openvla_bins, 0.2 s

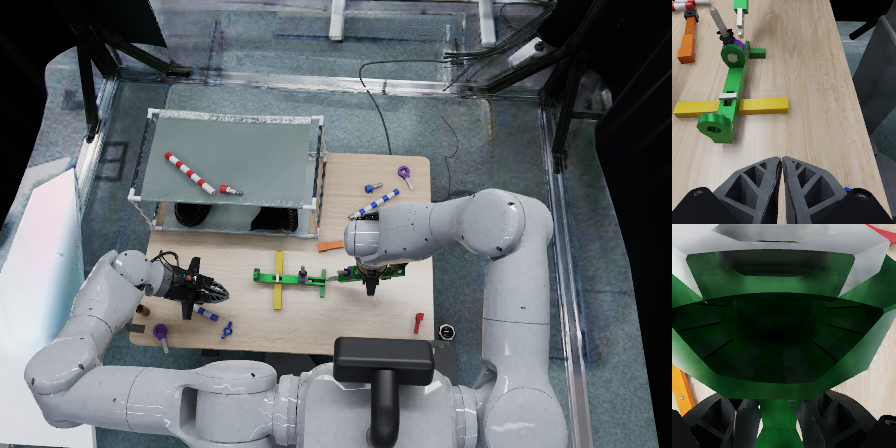R 84 126 1238, 7 38 92, -8 92 -38, 22. L -277 178 1226, 71 30 64, -5 92 -38, 0. Camera 1304, 0 -38 -92

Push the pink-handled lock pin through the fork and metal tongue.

126 129 130 128 129 127 29 128 128 128 128 128 128 0
